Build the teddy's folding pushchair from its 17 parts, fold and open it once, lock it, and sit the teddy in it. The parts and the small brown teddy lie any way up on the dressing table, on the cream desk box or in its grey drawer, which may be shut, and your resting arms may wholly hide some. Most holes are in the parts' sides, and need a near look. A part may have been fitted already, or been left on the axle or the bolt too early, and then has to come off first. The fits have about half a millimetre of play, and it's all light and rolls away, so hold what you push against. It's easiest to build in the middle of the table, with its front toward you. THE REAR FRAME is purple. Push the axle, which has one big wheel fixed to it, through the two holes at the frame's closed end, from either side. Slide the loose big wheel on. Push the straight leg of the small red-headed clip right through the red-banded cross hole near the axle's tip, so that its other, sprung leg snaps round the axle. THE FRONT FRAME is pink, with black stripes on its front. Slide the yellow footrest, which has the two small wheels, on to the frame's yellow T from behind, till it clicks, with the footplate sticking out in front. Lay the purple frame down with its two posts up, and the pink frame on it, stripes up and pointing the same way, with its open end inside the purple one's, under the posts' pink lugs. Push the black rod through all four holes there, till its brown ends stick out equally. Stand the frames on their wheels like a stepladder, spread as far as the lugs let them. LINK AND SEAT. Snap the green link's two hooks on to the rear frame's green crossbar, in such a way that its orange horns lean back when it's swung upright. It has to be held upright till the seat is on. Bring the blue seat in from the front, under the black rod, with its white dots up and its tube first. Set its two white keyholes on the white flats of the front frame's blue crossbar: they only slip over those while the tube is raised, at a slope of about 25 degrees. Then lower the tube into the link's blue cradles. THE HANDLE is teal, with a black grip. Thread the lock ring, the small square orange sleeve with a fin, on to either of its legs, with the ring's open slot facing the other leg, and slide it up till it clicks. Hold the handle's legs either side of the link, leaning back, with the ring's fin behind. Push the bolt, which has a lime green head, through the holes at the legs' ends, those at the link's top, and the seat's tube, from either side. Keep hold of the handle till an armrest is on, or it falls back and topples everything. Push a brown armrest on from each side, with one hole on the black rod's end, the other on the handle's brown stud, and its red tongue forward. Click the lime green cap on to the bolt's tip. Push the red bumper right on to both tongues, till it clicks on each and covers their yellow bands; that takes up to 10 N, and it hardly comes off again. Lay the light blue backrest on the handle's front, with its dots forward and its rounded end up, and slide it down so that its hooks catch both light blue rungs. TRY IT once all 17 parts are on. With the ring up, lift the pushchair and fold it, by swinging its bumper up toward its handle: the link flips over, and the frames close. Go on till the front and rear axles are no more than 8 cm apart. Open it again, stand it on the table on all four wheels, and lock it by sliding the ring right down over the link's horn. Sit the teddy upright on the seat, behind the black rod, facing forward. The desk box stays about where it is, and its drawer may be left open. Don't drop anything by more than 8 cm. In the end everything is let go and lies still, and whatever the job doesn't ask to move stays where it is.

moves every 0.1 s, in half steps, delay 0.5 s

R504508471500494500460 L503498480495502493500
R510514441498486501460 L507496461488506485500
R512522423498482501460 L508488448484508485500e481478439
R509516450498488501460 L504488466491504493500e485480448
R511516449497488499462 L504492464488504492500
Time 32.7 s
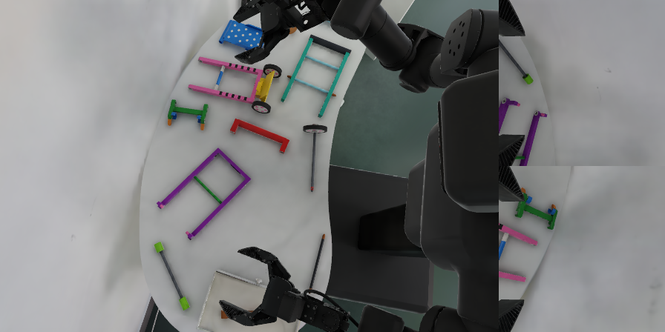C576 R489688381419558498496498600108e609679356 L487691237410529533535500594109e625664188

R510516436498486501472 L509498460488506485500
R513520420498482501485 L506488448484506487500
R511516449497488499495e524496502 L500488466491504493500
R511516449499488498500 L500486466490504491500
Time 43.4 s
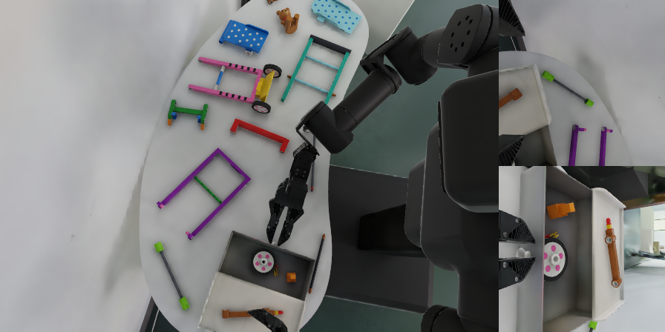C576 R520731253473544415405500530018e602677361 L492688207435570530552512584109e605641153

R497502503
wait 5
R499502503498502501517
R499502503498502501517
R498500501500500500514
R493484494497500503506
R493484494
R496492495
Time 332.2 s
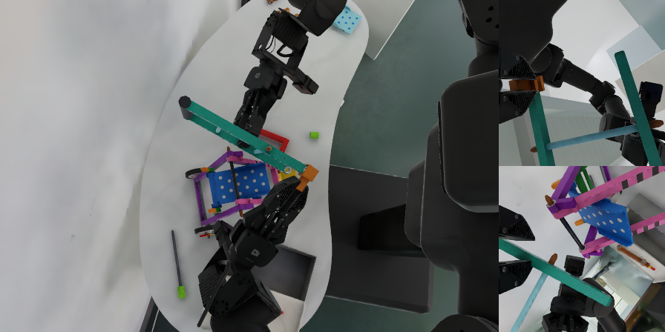C576 R498664302460524412553427456026e592624400 L527642279561474575426447541015e540653170

R551482453490482497490 L467510510496492495490
R549480454490482497490 L471510509496494495490
R549480454490482497490 L473512508496494495490
R548480452490484497490 L473512508494492496490
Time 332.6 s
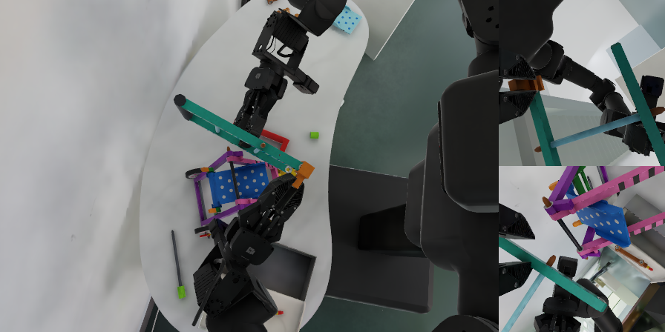C576 R499665302460525412552427456029e592624400 L524640280561474575426447541016e538653171

R548480452489484498490 L473512508494492496490
R548478452489484498490 L473512508494492496490
R548478452489482498490 L475510507495494493490
R548476452490482497490 L477510507495494493490
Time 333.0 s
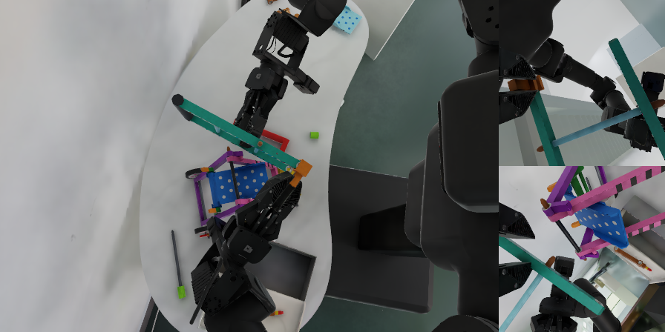C576 R499666302460525412552427456030e592624400 L524640281561473575426447541016e538653172

R548476452490482497490 L477512507494494496490
R548478452489482498490 L477512507494492496490
R546478453489484498490 L477512507494492496490
R546476453489484498490 L477512507495494493490
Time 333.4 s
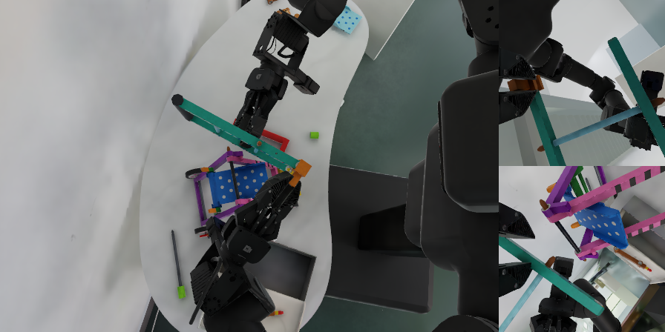C576 R499666302460525412552427456030e592624400 L523640281560473575426447541016e538653172

R544480458490484497490 L479508506496494495487
R501502502500500500482
R495500504500502500489
R500500500500500500489 L500500500
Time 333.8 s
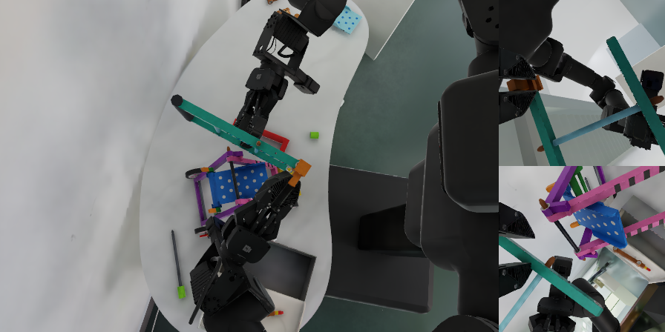C576 R500666302461525411552427456031e592624400 L523640281560474576426447540015e538653172

R502502499500500500489
hold
hold
hold
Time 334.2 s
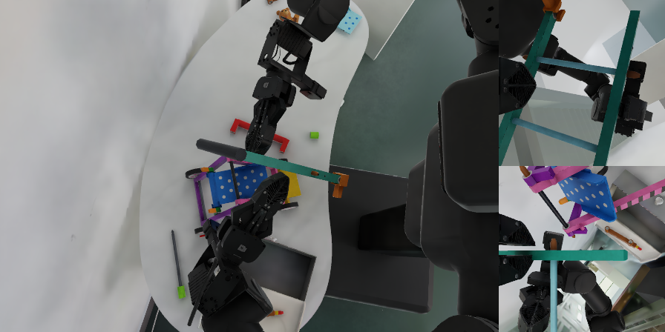C576 R506662295468521407555424464012e591625400 L520642282557474578423450539000e538653172

hold
L497508480
L495514459500498500500
L515530460501486502532
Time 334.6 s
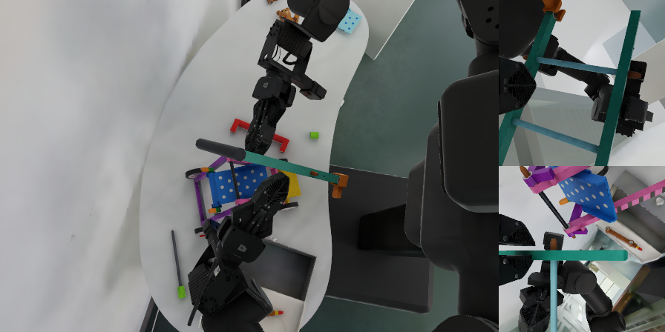C576 R506663295468521407555424464012e591625400 L520641282557474578423450539000e538653172

L543542471501478504532
L559546476501480504526
L560542477503480503510
L560540477504478505500
L557540481503480503500
L537526486502486499500
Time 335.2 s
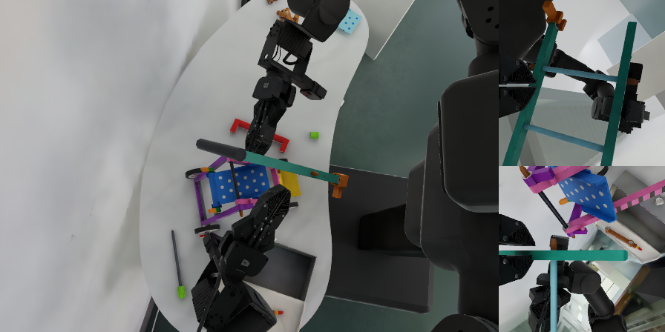C576 R506663295468521407555424464012e591625400 L521645276552475581422447534014e542652167

L532520488500488500500
L530518489501488504500
L530520489501490502500
L524516491502492499500
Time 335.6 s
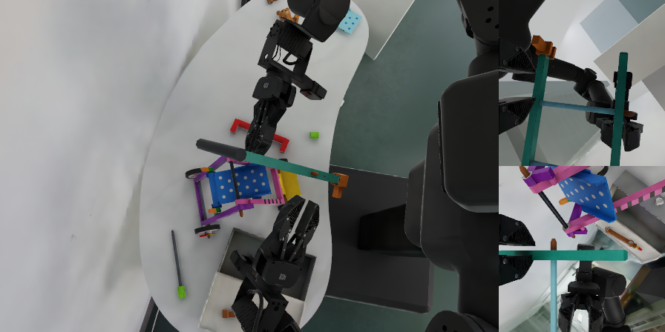C576 R506663295468521407555424464012e591625400 L534654271539475589420442518032e553649159

L521512492502494499500
L516510496500494500500
L513510495e526506496
L513508495500496500500e530510499
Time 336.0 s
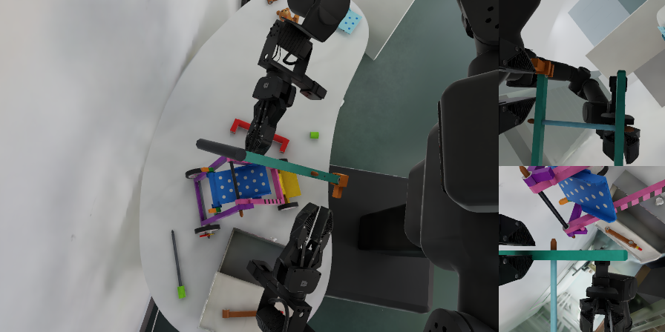C576 R506663295468521407555424464012e591625400 L539658270532475591420441512032e559648155

L511506496502494499500
L514508497503494501500
L510504498
L504502499
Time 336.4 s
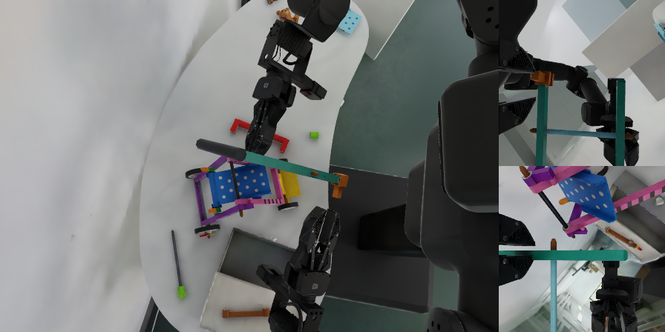C576 R506663295468521407555424464012e591625400 L542660268529474592420440508032e563648154

hold
hold
hold
L504496518499500498496
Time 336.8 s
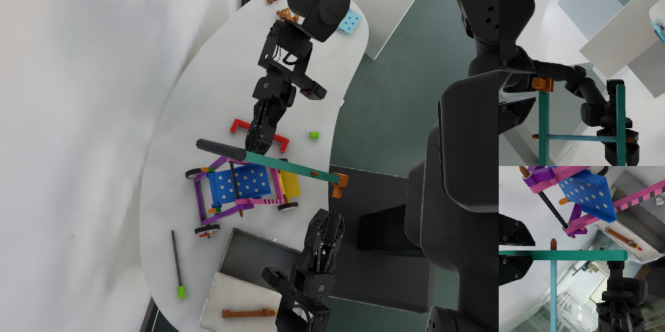C576 R506663295468521407555424464012e591625400 L545662268526474593421439505032e567649154

L509490531
L511488530
L509490524500500500495e519520510
L508492522e521522511
L506490517
L506494515
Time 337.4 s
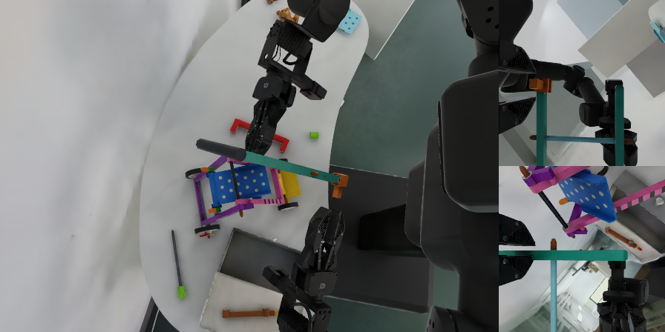C576 R506663295468521407555424464012e591625400 L545661270525474593420440505030e568650154

L504496509
L504496509
L505496513e518520513
L508494514e523522515
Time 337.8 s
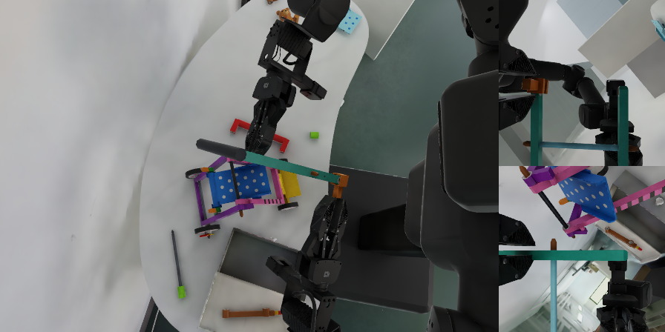C576 R506663295468521407555424464012e591625400 L547660275525474593420440505025e570653155

L504492511
L502496506502500499487
L501498502500502500487
L500500500500502500490
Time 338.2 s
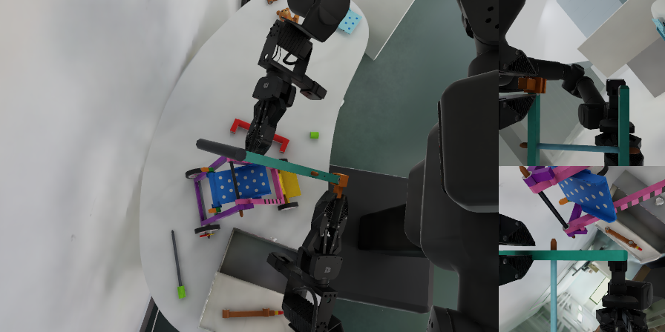C576 R506663295468521407555424464012e591625400 L547659277525474593420440505025e571654156

hold
hold
hold
hold
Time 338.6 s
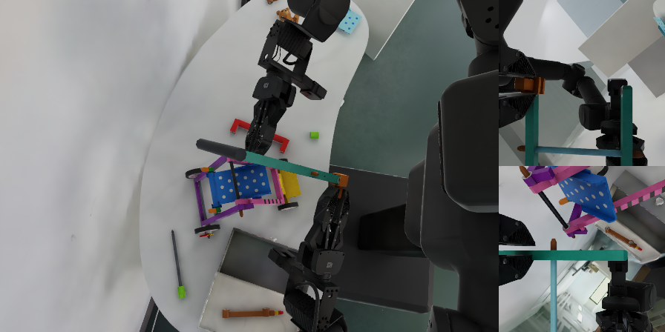C576 R506663295468521407555424464012e591625400 L548658279525474593420440505019e574657158

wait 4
L496496501
L492494501
L487492500
L485490501
L485488501e508506503
L487490500e510508505
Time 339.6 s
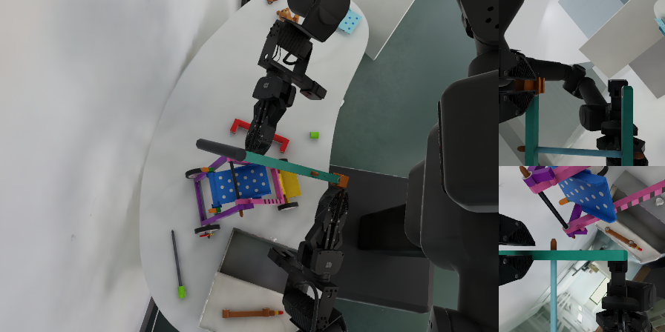C576 R506663295468521407555424464012e591625400 L548658279526474593420440505014e573657158

L490492502
L492492501
L494494500
L494494500
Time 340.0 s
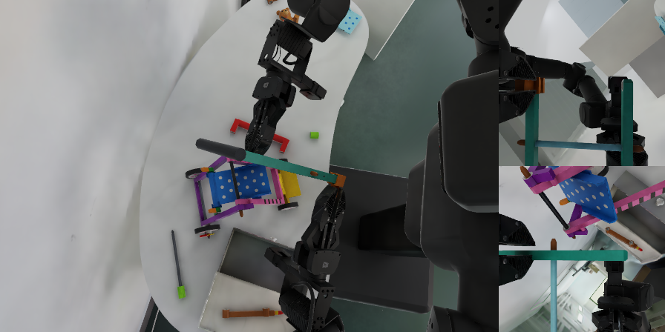C576 R506663295468521408555424464012e591625400 L546657279527474593421439506014e573657158

L494496500
L496496500
L496496500
hold
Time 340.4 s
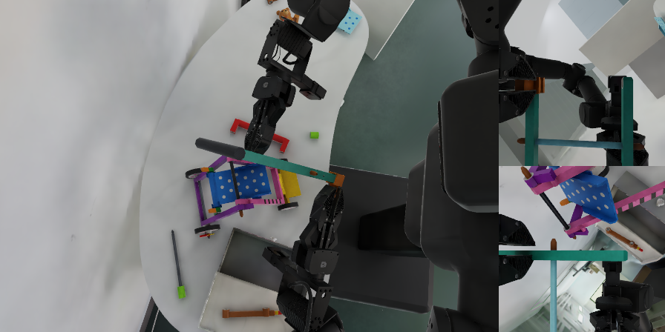C576 R506663295468521408555424464012e592625400 L545656279527474593421440506014e573658159

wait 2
L492494501
L481486501
L475480503
L471478502
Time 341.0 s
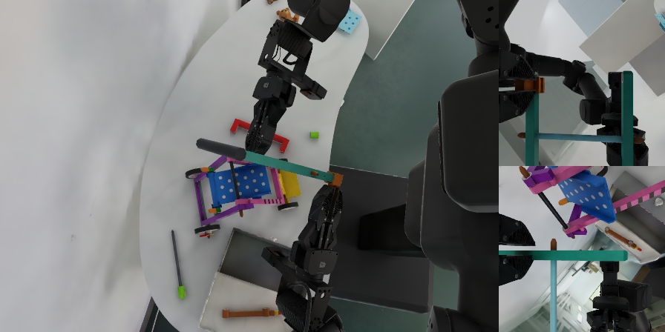C576 R506663295468521407555424464012e592625400 L544656279526473593420440505014e573658159

L469476503
L471478502
L475482503
L475482503e491502504
L487490500e499504503
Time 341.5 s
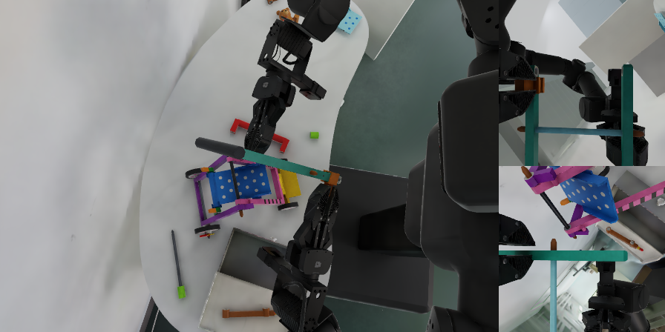C576 R505662295468521408555424464012e592625400 L541653279526474593420440506014e571657159

L494494500
L498496501
hold
hold
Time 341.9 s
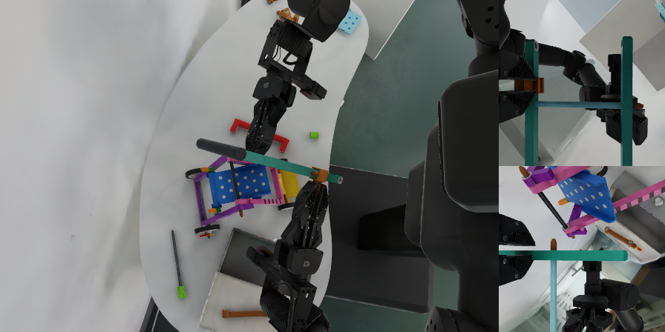C576 R506663295468521407555424464012e592625400 L535649280526473593420440505014e568657159

hold
L500500500500500500517
L500500500500500500517
L502500499500500500513
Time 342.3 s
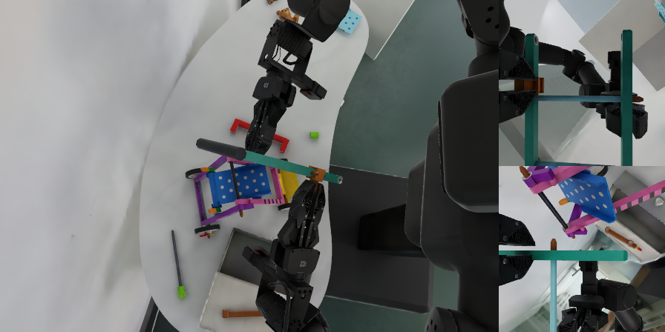C576 R506663295468521407555424464012e592625400 L534648280526474593420440505014e567658160

L502500499500500500505
hold
hold
hold
hold
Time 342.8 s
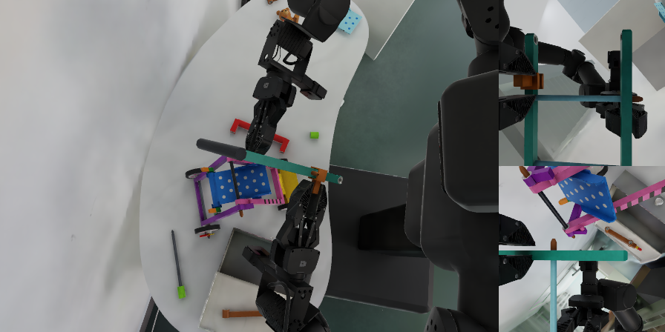C576 R506663295468521407555424464012e592625400 L534648280526474593420440505027e568658160

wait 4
L495504487
L492508473
L484516453
L481522439
L484518459
L470510471485492493500
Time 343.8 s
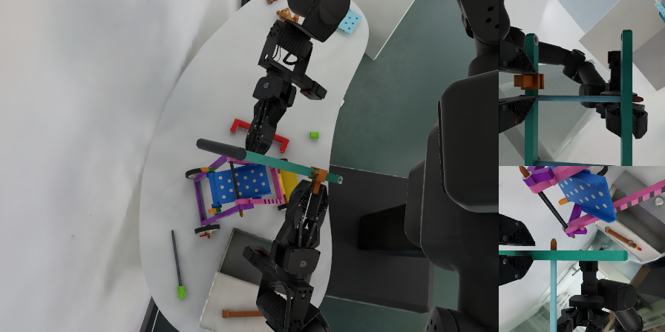C576 R506663295468521407555424464012e592625400 L534648279526474593420440505030e568657159

L455504466472486487500
L448502458466484485500
L452506458466484483500
L451508456464484484500
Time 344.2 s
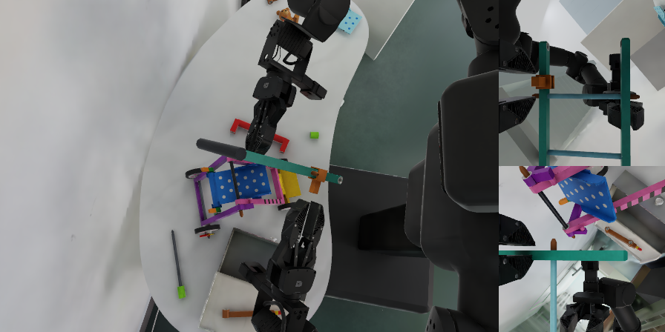C576 R506663295468521407555424464012e592625400 L532650270526473593421440505030e567652156

L451508456464486484500
L472512472477494490500
L468514467479492491500
L452506458474488488500
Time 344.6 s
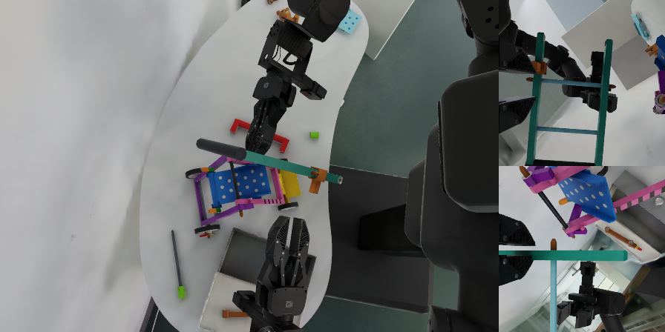C576 R506663295468521407555424464012e592625400 L522650263514489598415448506030e563631148

L456502463478490491500e478412538
L458504462478490491500
L447508456474488488500
L450504459478490491500
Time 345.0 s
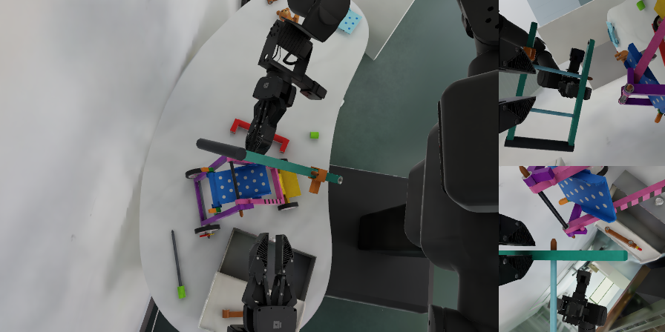C576 R506663295468521407555424464012e592625400 L513651256505507600409458508030e550597149

L452504458478490491500
L446504454477488490500
L447504456478488491500
L449512455476488492500
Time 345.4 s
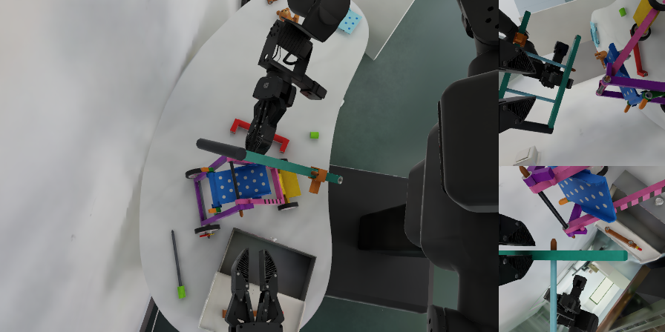C576 R506663295468521407555424464012e592625400 L504652248499523597406467507030e546580157

L446514452475488490500
L450512457478490491500e498476524
L455528459478490491500e492488518
L453536460478488491500
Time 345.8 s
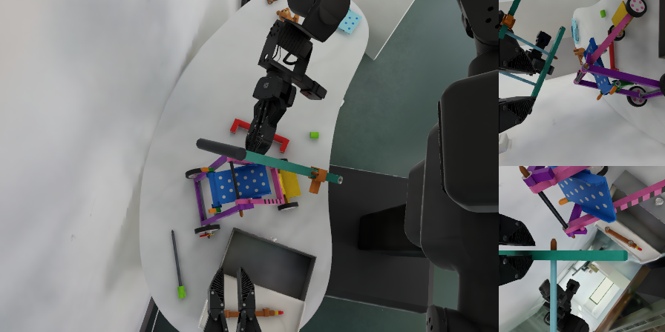C576 R506663295468521407555424464012e592625400 L494652240494538592403475504030e544568166

L453542460478488491500
L462554467481490490500
L469562473484492491500
L472568476484492491500
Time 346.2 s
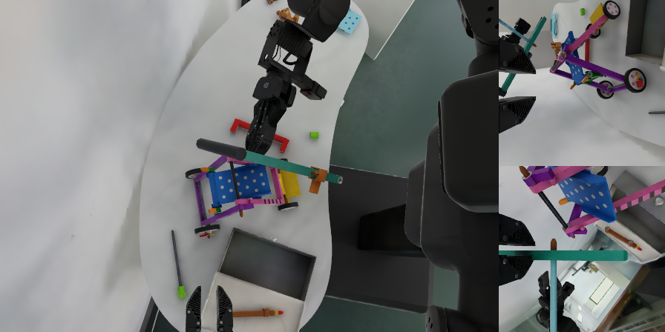C576 R506663295468521407555424464012e592625400 L484656231490553584402482500030e542563172

L478548482488494496500
L484550485490496495500
L483562483490496495500
L480572482487494494500
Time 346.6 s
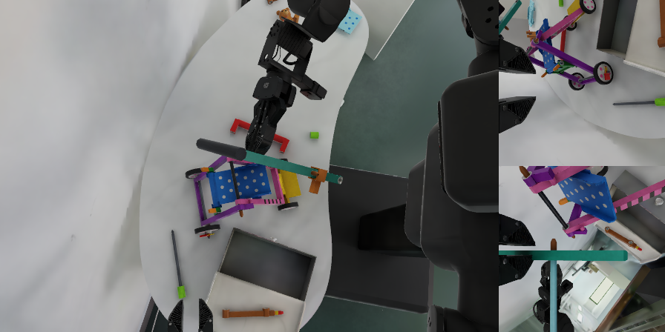C576 R506663295468521407555424464012e592625400 L476665224488565575401488494030e537563177

L487552488492496495500
L487550488492496495500
L481560484490494495500
L480572482487494494500
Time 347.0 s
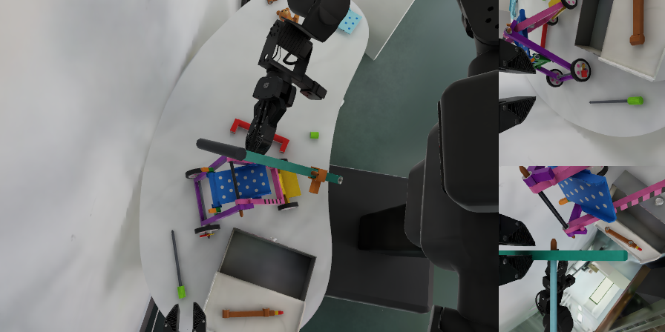C576 R506663295468521407555424464012e592625400 L472676221488572569401492491030e531567179

L487552488490496497500
L487552488490496497500
L483562483490494495500
L483568483489494493500
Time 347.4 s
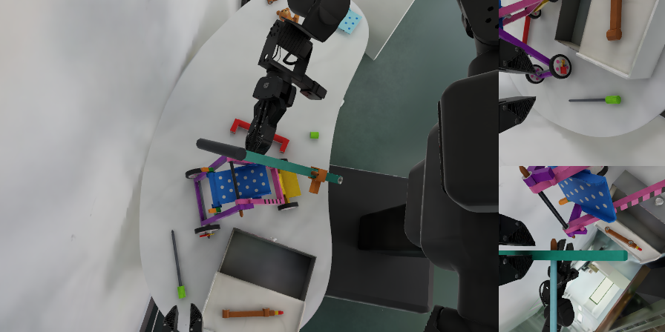C576 R506663295468521407555424464012e592625400 L469688218489577563401495489030e525572182

L487552488492496495500
L488542490492496497500
L488540490492496497500
L489536489493496498500
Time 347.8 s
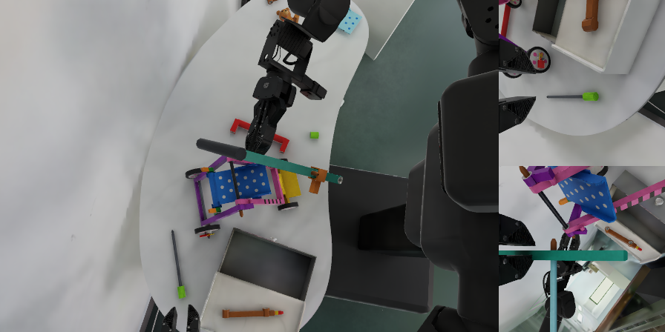C576 R506663295468521407555424464012e592625400 L466700216489581557401496485030e520579184

L490530491495498498500e493522498
L493524492495498498500
L492518497
L494514496497498499500
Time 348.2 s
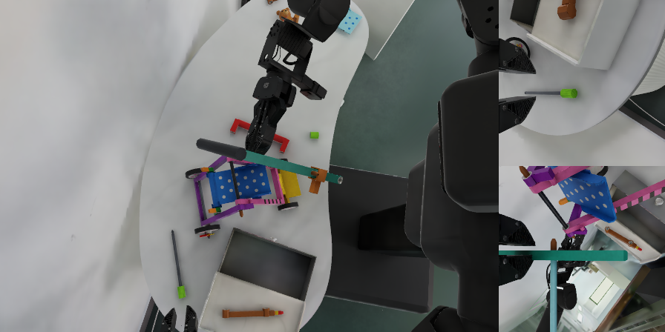C576 R506663295468521407555424464012e592625400 L463710213490585552402499482030e515586187

L492514495
L493514494497498499500
L493514494
L494510496
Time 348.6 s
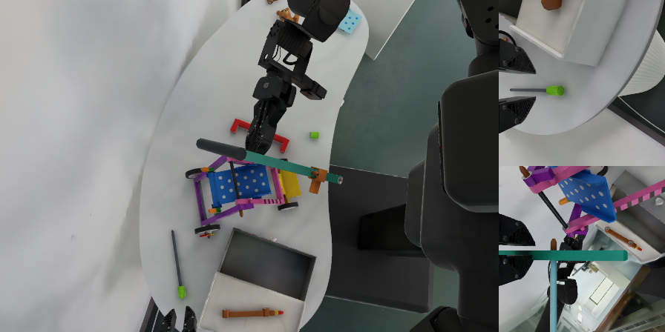C576 R506663295468521407555424464012e592625400 L462716212491587548402500481030e514590188

L497504497
hold
hold
L497498497
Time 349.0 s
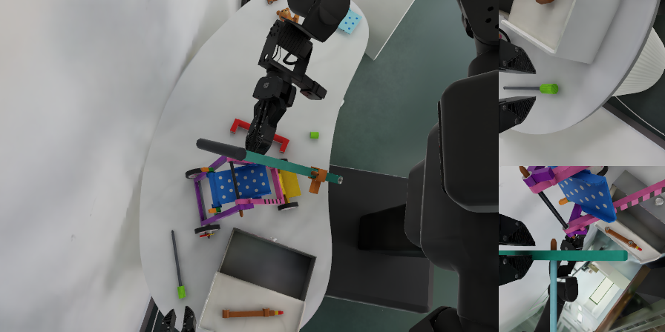C576 R506663295468521407555424464012e592625400 L461719211491588547402501480030e513592188

L497498497
hold
L493518509498498501506
L488536519498498501506
L494546528500502500505
L494546524
L497530516
L499526513
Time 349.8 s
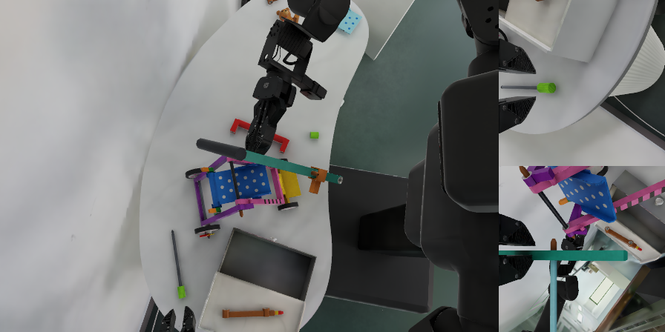C576 R506663295468521407555424464012e592625400 L460720211490588547402500479031e512594189

L497526514
L499528515
L498522511
L498514507
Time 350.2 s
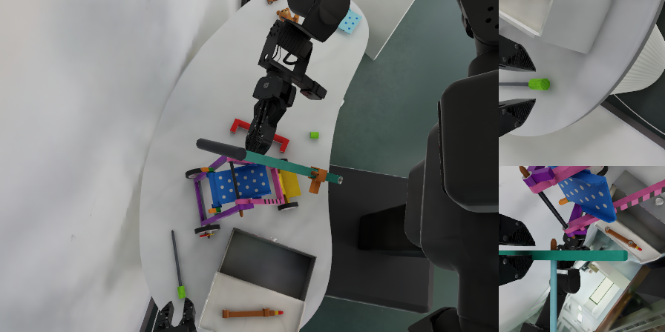C576 R506663295468521407555424464012e592625400 L458727215490588546402500480036e510600192

L500512506
L500514506
L498516507
L498514507
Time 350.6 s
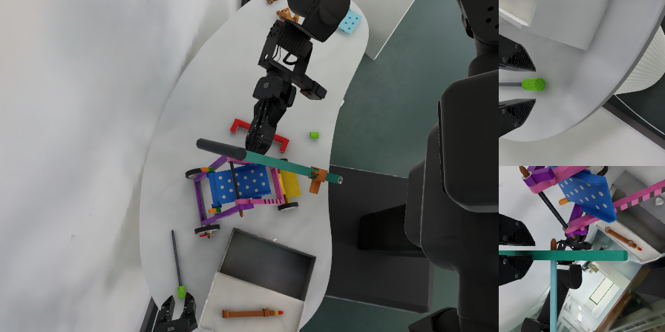C576 R506663295468521407555424464012e592625400 L458732218490588546402500480036e509604193

L500510506
L500508504
L499504503500500500464
L501502502500500500464
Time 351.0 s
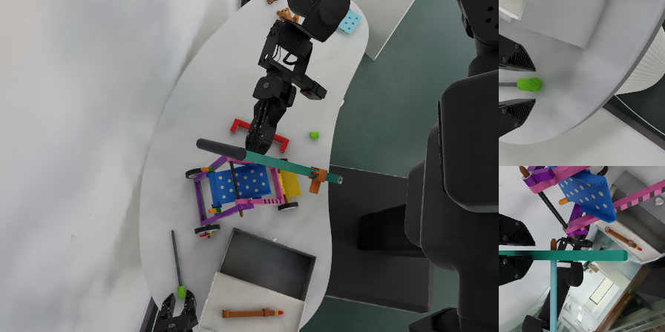C576 R506663295468521407555424464012e592625400 L458735219490588546402500480036e508607194

L501502502500500500474
L501502502500500500484
L501502502500500500484
L501502502500500500484
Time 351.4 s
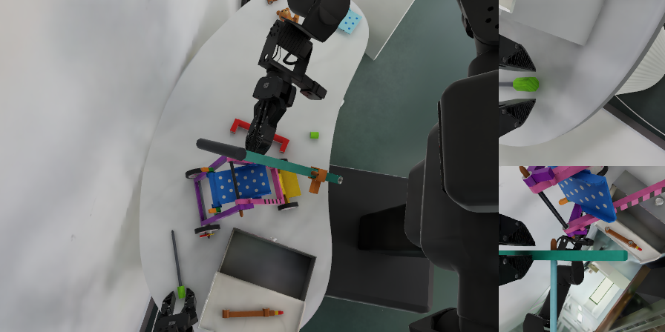C576 R506663295468521407555424464012e592625400 L457736220490588546402500480027e508608195

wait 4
R484476502512510504490 L504462500
R467454502525518510490 L506420500499500498490
R468442499522516513490 L504404500501500497490
R472454500518514513490 L511414500503500497490
R475464501516512509490 L520424497502500495490
R485470499511508507490 L511446496
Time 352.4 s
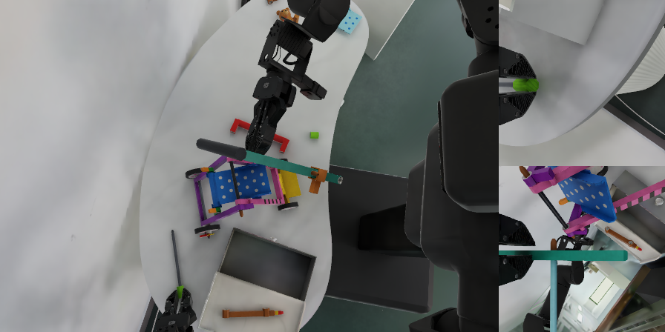C576 R505663295467523408554425462012e592624400 L458736220491588546402500480018e508607195

R482476498512508508490 L515446499500500496490
R476482498515510507490 L529438498502500493490
R469476497516512509490 L527426498504498494490
R479480495512508508490 L518448497
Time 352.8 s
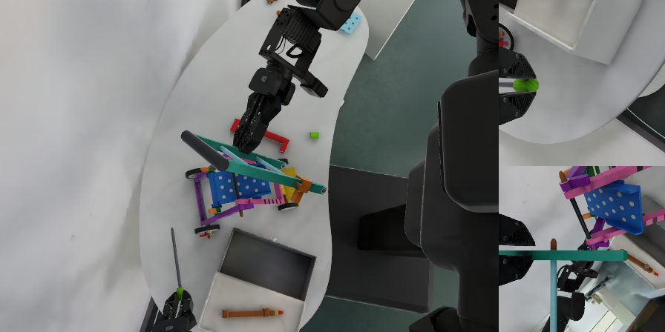C576 R498655296454534418552435444012e592621400 L461720220493588547402504480018e511593193

R479484495511508507490 L533464496502500493490
R470490499515512507490 L556470496504500488490
R466488496517512511490 L566466494505500485490
R481488494511506507490 L541476495503500492490
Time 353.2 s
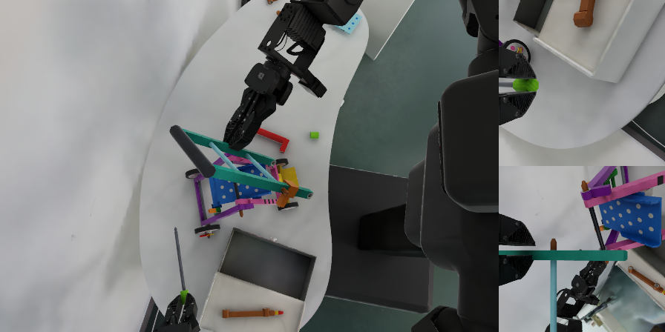C576 R493652297446540426550444434012e590620400 L466709220497588548402508480018e514583192

R481492494511506507490 L544488496503500492490
R470496499515510507490 L562496496504498488490
R465498498516512509490 L575498495506498483490
R476498498511508507490 L550496496504500488490
